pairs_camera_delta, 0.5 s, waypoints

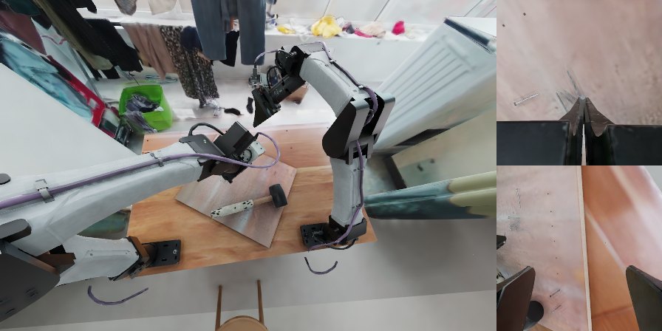R 44 -177 554, -73 39 56, 38 -45 81, 87. L -57 27 525, 23 10 97, 60 77 -22, 1. Camera 565, 5 -39 -92

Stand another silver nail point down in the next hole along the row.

R: position x=+0 y=+0 z=+0 rotation rx=+0.1 ry=-0.1 rz=+0.0 | L: position x=+48 y=-31 z=-14 rotation rx=+17.3 ry=+23.1 rz=+0.4 grip=-1
